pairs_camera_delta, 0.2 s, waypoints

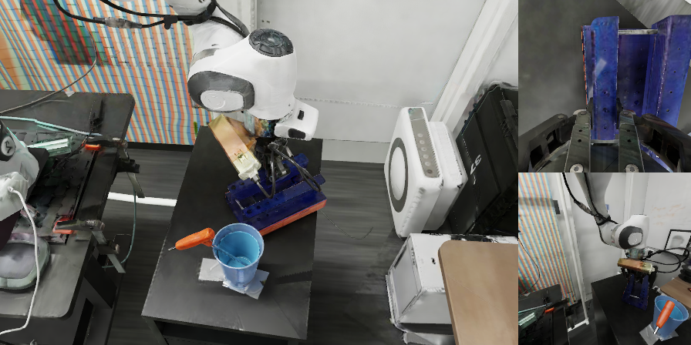R 18 6 931, 0 60 80, 47 70 -53, 26. Camera 821, 0 -60 -80

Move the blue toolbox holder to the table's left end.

position x=+1 y=-4 z=-5 rotation rx=+0.3 ry=+0.0 rz=+0.0 grip=-26
